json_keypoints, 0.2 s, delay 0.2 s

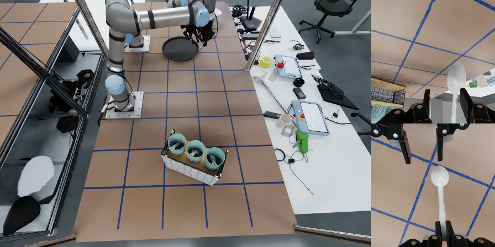R 600 -83 310, 1 -2 -100, 93 37 1, 9. L 542 -1 274, 32 -67 -67, 90 43 -1, 40. Camera 427 -1104 1022, 2 48 -88, 100 -4 0
{"right": {"points": [598.8, -81.0, 429.9, 586.7, -88.4, 309.8, 614.0, -77.6, 310.0]}, "left": {"points": [504.1, 78.9, 354.3, 569.1, 11.8, 273.3, 514.7, -14.4, 273.8]}}

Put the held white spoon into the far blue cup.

{"right": {"points": [683.4, -236.5, 454.2, 677.3, -247.7, 334.4, 696.9, -243.6, 334.7]}, "left": {"points": [504.2, 79.1, 354.5, 569.3, 11.9, 273.4, 514.8, -14.3, 274.0]}}
